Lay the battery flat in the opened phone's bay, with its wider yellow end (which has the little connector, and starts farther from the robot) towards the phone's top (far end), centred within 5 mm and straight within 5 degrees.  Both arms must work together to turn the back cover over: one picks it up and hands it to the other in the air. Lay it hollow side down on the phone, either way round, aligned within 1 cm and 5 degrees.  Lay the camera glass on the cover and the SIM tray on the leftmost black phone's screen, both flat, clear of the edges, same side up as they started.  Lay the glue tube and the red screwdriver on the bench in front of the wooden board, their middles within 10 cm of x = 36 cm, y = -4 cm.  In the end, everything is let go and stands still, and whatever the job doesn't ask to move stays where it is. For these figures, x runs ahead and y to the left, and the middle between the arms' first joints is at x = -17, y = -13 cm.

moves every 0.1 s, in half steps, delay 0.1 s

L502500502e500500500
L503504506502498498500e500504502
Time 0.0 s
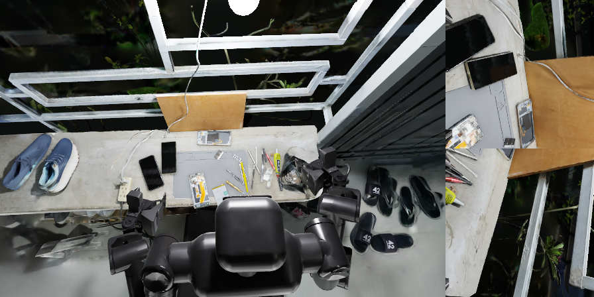C572 R587762327469557576593500537105e595756212 L427767290515559579598500481105e446737169

L510506516503496496500e501506506
L515510522503494492500e501512510
L520512529505492491500e500514512
L524518532506490489500e502514512
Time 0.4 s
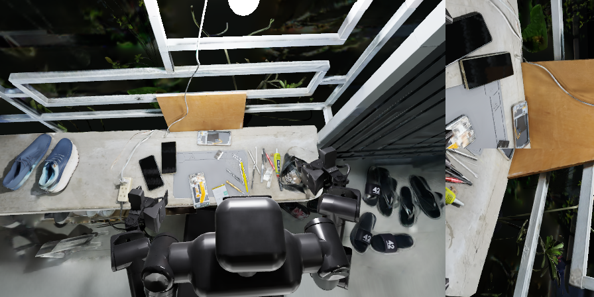C572 R587762327469557576593500537105e595756212 L429768293513557581599497486105e446739170

L534520535504488486500e502518516
L537524539504486486500e501522520
L545526540502486484500e503522523
L551530537500486484500e503524525
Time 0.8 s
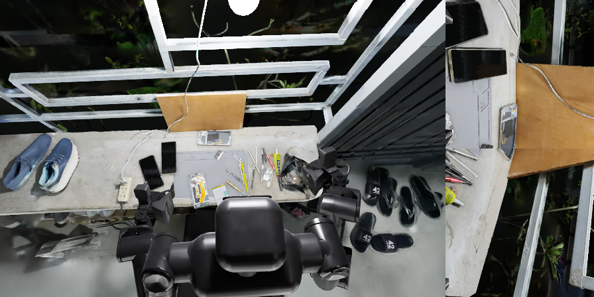C572 R587762327469557576593500537105e595756212 L436773301509553584599488497105e447743174

L558532536498486484500e502524527
L566534533497486481500e502524527
L571536528492488483500e504524529
L576538521488488484500e504524531
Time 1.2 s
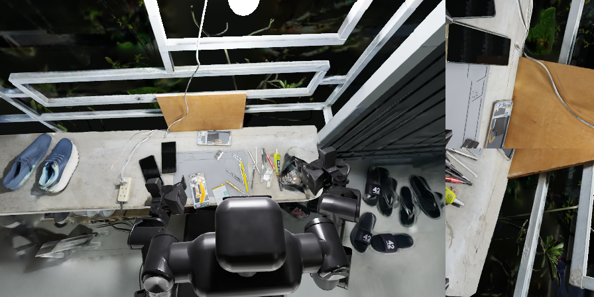C572 R587762327469557576593500537105e595756212 L447780308505555583597477510105e448748179

L583538515486490484500e504522531
L588540508484492486500e504522531
L589540500482492487500e504520529
L590538490481496489500e504518529
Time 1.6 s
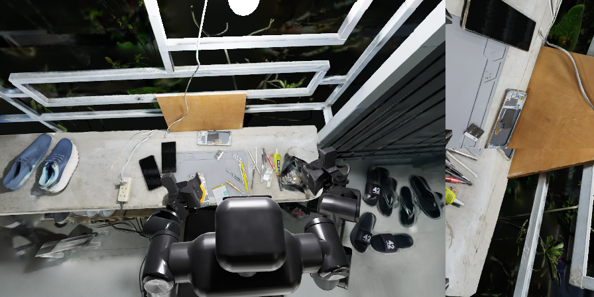C572 R587762327469557576593500537105e595756212 L460787309503563578593471520105e448752185

L589536482479498493500e504516529
L586534475476500497500e504518529
L585528471476502497500e504516529
L578526464478504499500e503514525
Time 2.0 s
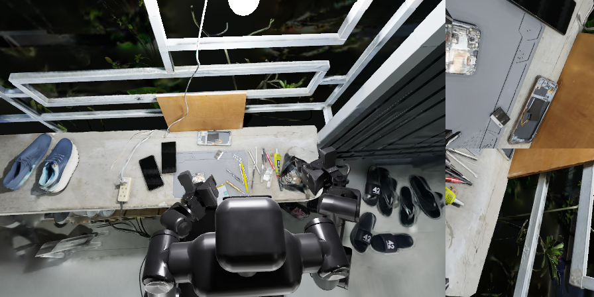C572 R587762327469557576593500537105e595756212 L479795304504576565592471528105e449756191

L570524461480504501500e503510523
L564522460479506503500e503510523
L556516461481506503500e503510523
L545512464483506506500e502508518
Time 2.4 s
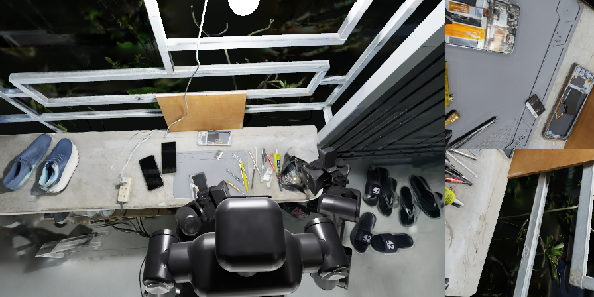C572 R587762327469557576593500537105e595756212 L490799297503584554593477530105e450758195

L537512467485506506500e500506514
L528508474489506505500e501504510
L519506480494504503500e499502506
L512504487e497502504
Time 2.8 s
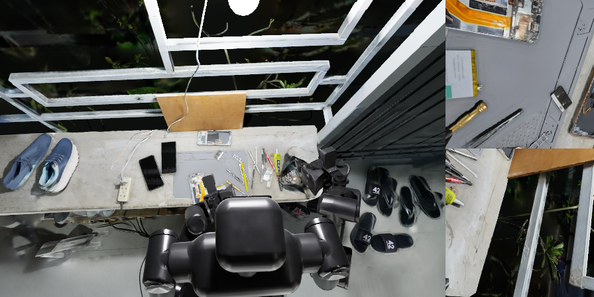C572 R587762327469557576593500537105e595756212 L496800291502589546594483529105e451759198

L505502495e498500502
hold
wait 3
L500504498490502497500
L500506498483502492500
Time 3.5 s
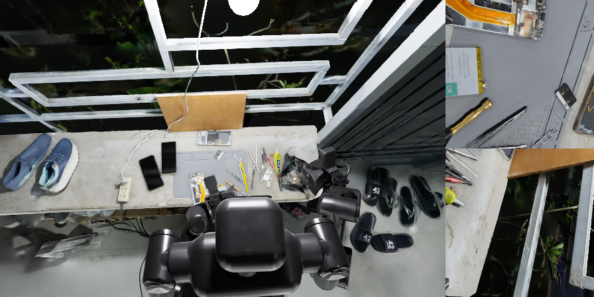C572 R587762327469557576593500537105e595756212 L497801290502590544595484528105e450759199

L497504506478500487492
L495506503472498486492e476514557
L495508505469498488487e314484646
L495510503469500492491
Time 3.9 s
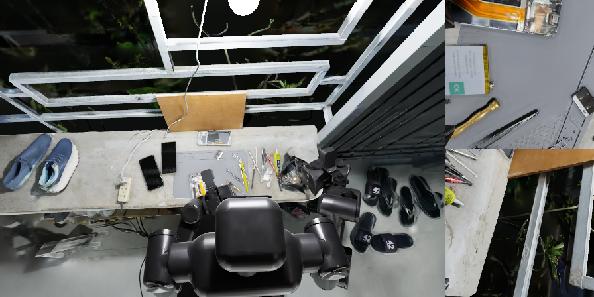C572 R587762327469557576593500537105e595756212 L498801290513595527592478532097e442759214

L491516493464502501489e320430695
L486518496466502511493e393426673
L494512499479502519490
L498510500487502524493
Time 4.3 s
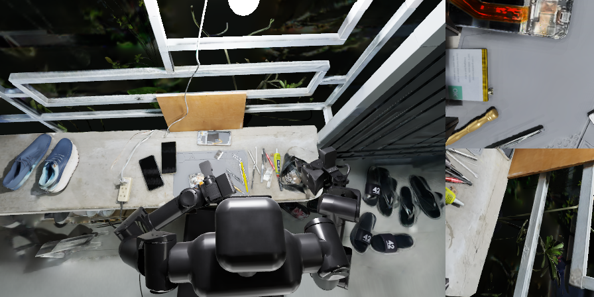C572 R587762327469557576593500537105e595756212 L497804289510599504592489537085e417748244

L496510497491504521495
L494506499496504512500
Le501486520
Le501492510
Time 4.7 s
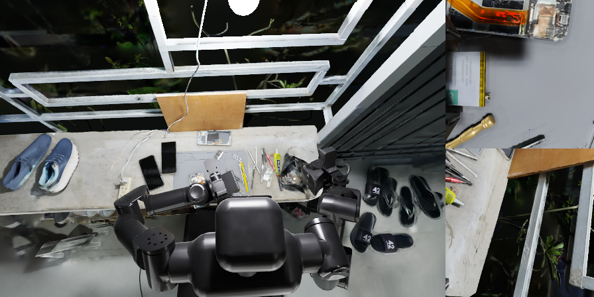C572 R587762327469557576593500537105e595756212 L496805289500600500593500536081e415741260

hold
hold
hold
hold
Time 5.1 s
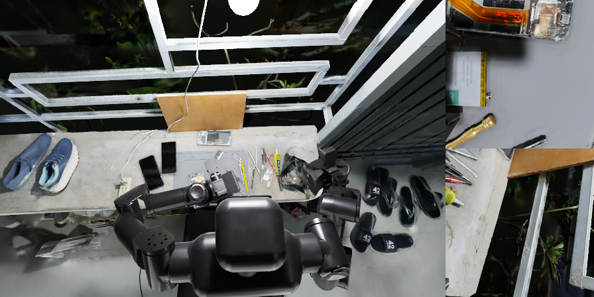C572 R587762327469557576593500537105e595756212 L497805289500600500594500535081e415740261

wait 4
L499502504
L499502508
L497504510
L499502508e494474527
L499504506e496470532
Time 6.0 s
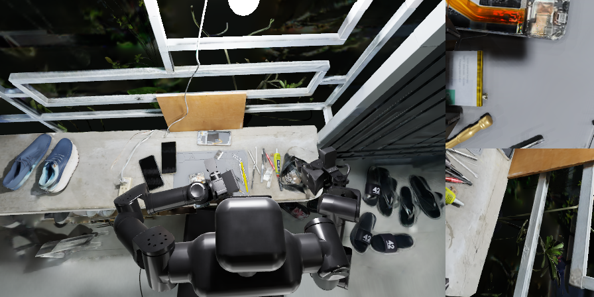C572 R587762327469557576593500537105e595756212 L497805290501600499593499536081e415739262

L495506503
L498510498
L498508500
L500508500e499480522
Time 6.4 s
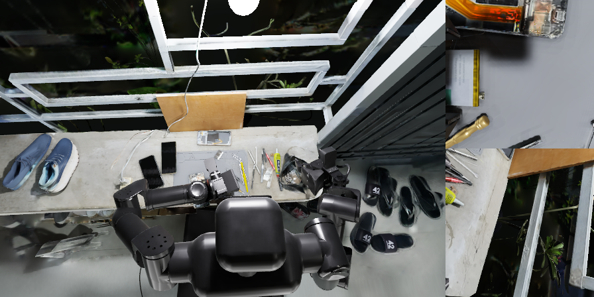C572 R587762327469557576593500537105e595756212 L496806290500600500593500536081e415736265

L500508500e500476526
L498506502
L502506498
L502508498
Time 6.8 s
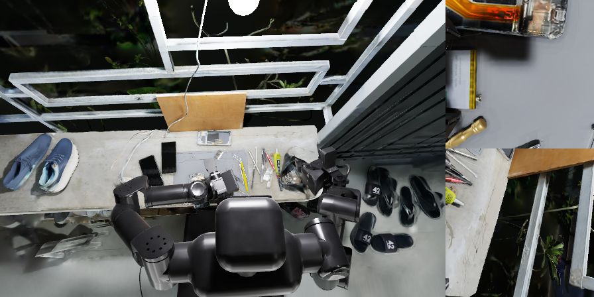C572 R587762327469557576593500537105e595756212 L496808291500600500593500536081e415733269

L502508500e503484519
L502508500e505480525
L500506502
L500510500
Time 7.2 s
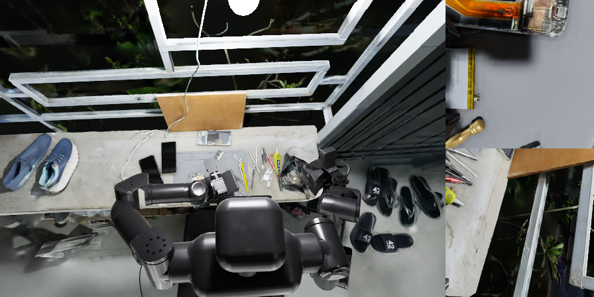C572 R587762327469557576593500537105e595756212 L496809291500600500594500535081e415731271

L500500500
hold
hold
hold
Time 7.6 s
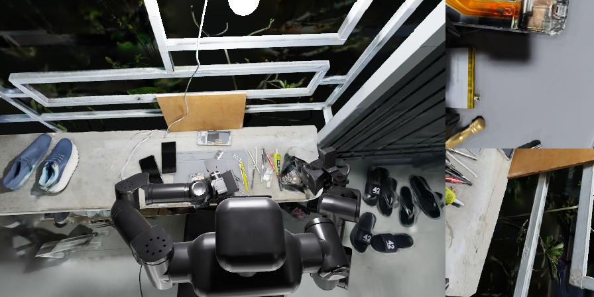C572 R587762327469557576593500537105e595756212 L496809291501600500594499535081e415731271

L500498500500500500494
L500494500500500500494
L500494500500500500486
L500494500500500500489e500482516
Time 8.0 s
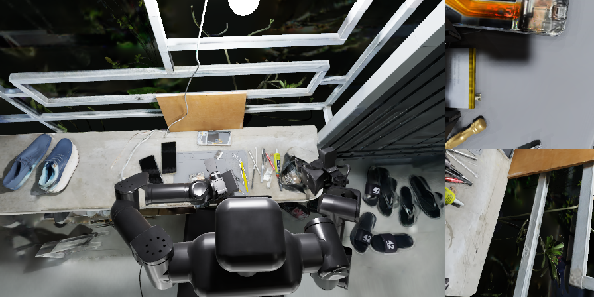C572 R587762327469557576593500537105e595756212 L496809290500600500594500535076e415730271

L502496502500500500478e502482516
L502498502500502500483
L502500500500500500488
L502502498500500500488
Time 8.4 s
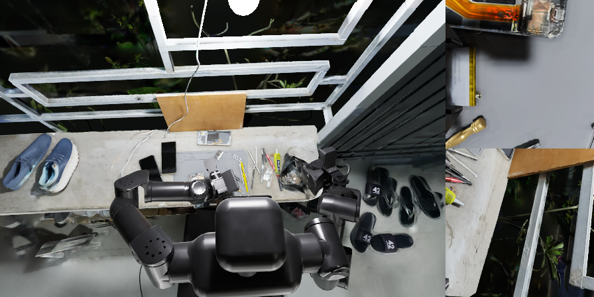C572 R587762327469557576593500537105e595756212 L496808291500600500593500536064e415728273

L502502498500500500488
L502486498
L502470498
L504444503
L503428506e489458521
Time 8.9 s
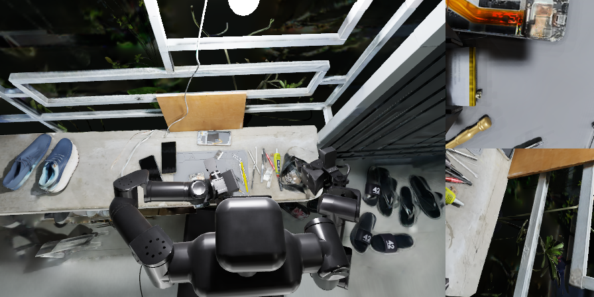C572 R587762327469557576593500537105e595756212 L496803290499600499593501536064e414726274

L505450507e493466519
L501482504
hold
hold
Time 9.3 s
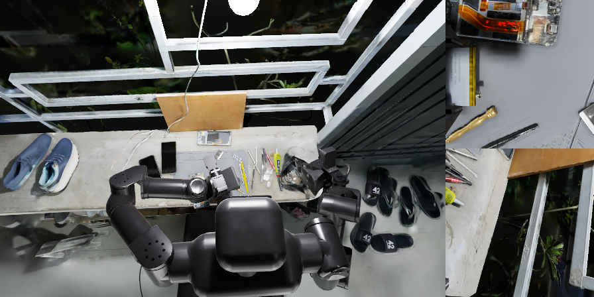C572 R587762327469557576593500537105e595756212 L496796291500600500593500536064e413721276

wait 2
L485506504502504500490e490488499
L447522517506512503490e467462493
L402534523505520505490e444434484
L376536517499520504490e435420473
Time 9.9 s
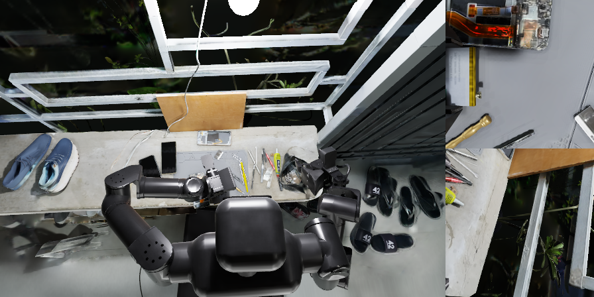C572 R587762327469557576593500537105e595756212 L487800293500600502596499527064e408716274

L382528504496514501490e442426468
L417516499496508499490e461452472
L462506497e484480488
L492502501
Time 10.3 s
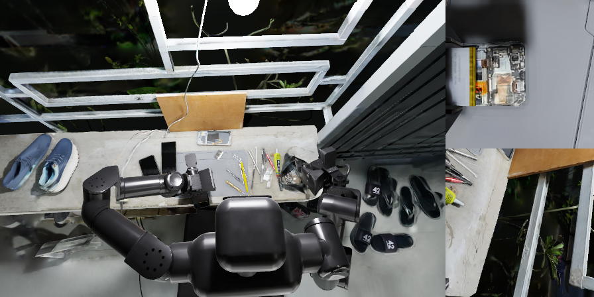C572 R587762327469557576593500537105e595756212 L471804293501600500598499521064e399705270

hold
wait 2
L502504500
L502506502500498500490
L502508502
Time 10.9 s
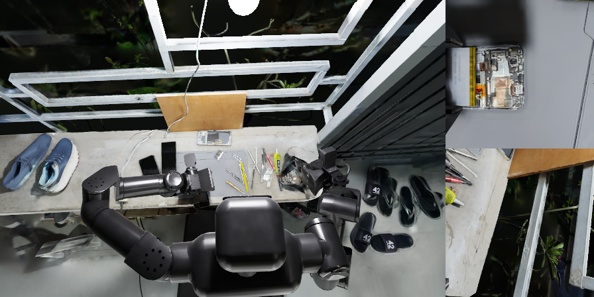C572 R587762327469557576593500537105e595756212 L471804294501600500598499521064e399705270

L502508502
L502508500
L502508500
L500508500
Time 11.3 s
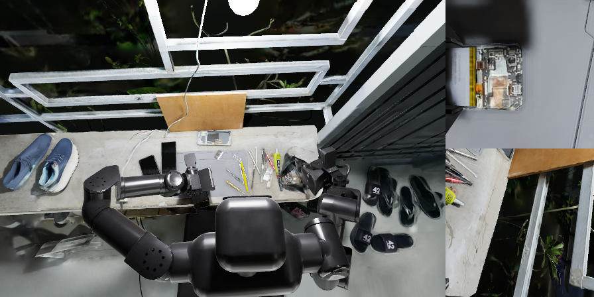C572 R587762327469557576593500537105e595756212 L471806294501600500598499522064e400706270

L500508500
L500508500
L500500500
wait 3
L500500500500500500514
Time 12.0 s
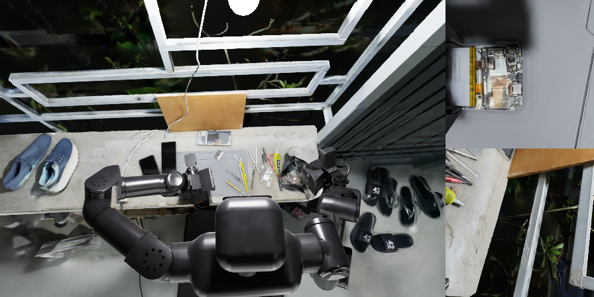C572 R587762327469557576593500537105e595756212 L471806294501600500598500521064e400706270

L500500500500500500512
L500500500500500500510
hold
hold
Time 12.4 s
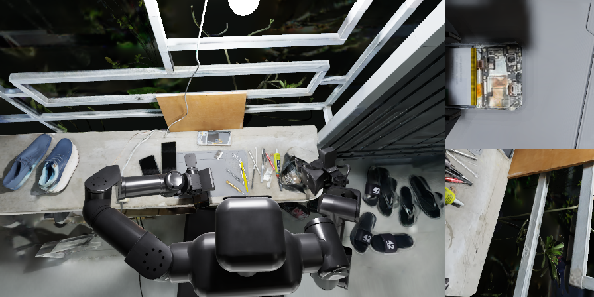C572 R587762327469557576593500537105e595756212 L471806294501600500598499521075e400706270

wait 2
L500474500
L500448500
L518416515500500498460
L533400527502500498460
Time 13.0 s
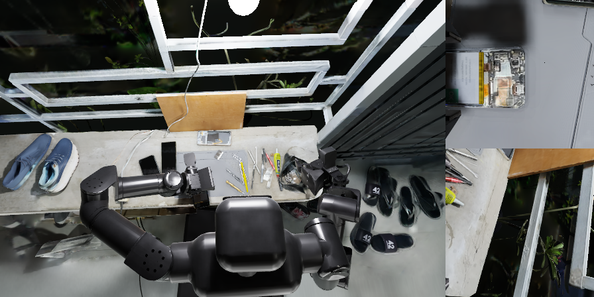C572 R587762327469557576593500537105e595756212 L471797294500600498598500522066e399703270

L525434524504502499460
L513476510502502500478
L502498498498500502490
hold
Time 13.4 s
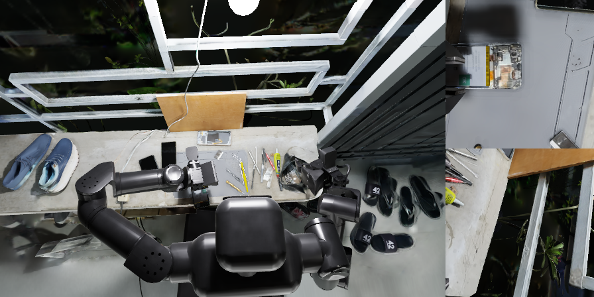C572 R587762327469557576593500537105e595756212 L475789296500600500598500521026e399700271

hold
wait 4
L503504510502498500500e503502505
L513512540504488503500e521510523
L532522577506478503500e544524544
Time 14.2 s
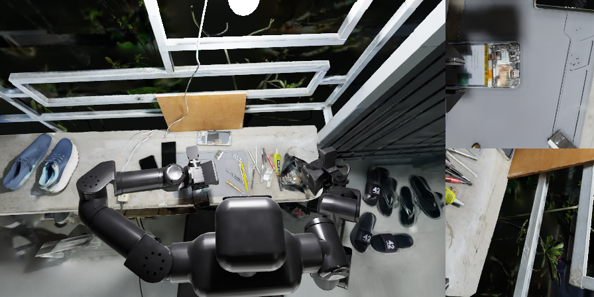C572 R587762327469557576593500537105e595756212 L475790299500600500597500524026e401700273

L552530604508468503500e568538560
L571534617510458503500e590548567
L591536615508452501500e608556563
L605532601505448497500e620562555
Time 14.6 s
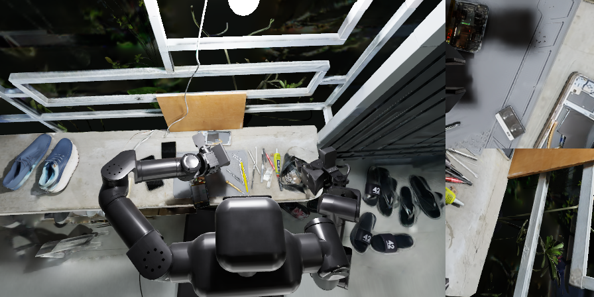C572 R587762327469557576593500537105e595756212 L490796322496600506586500551026e419709285

L610530578499446494500e624562539
L606526551495450493500e618556524
L595524527493456493500e605548512
L573518512491464495500e582536503
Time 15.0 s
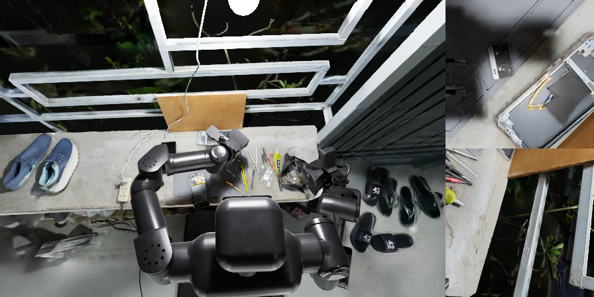C572 R587762327469557576593500537105e595756212 L510800333499600504566498575026e438719292

L542512502492478497500e551522499
L514506502498490500500e518508498
L500504500
hold
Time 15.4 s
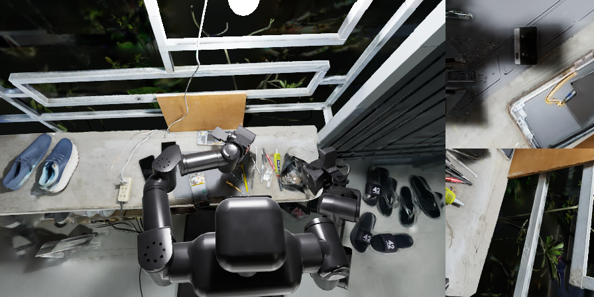C572 R587762327469557576593500537105e595756212 L517802334500600501555499583026e448723292

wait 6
L500504500
L500508500
L500510500
L500510500
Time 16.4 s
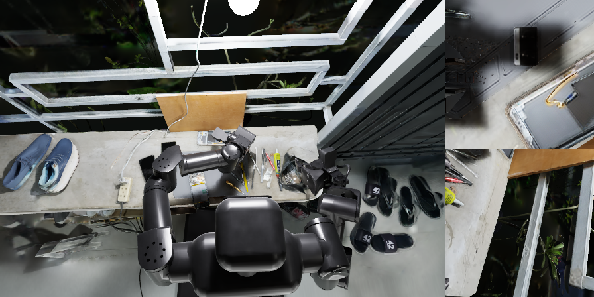C572 R587762327469557576593500537105e595756212 L517803334500600501555500583026e449723292

L500508500e499518490
L500508500e499520490
L500508498498500498500
L500506500
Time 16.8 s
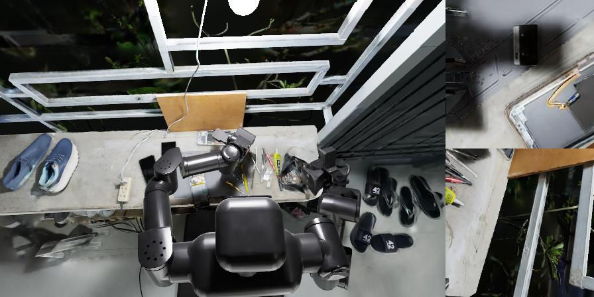C572 R587762327469557576593500537105e595756212 L517805334500600501556500583026e449726291

L500506502
L498508502
L500506502
L500500500
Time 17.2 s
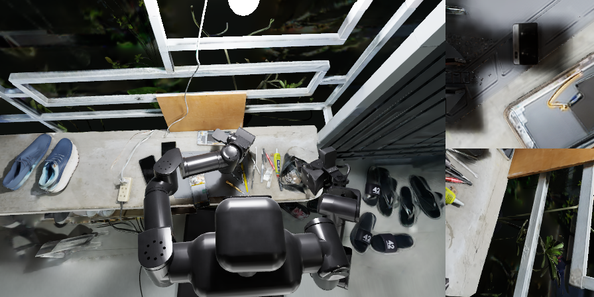C572 R587762327469557576593500537105e595756212 L517806334500600500556499583026e449726290

L500500500
hold
hold
L500500500500500500480
L500500500500500500480
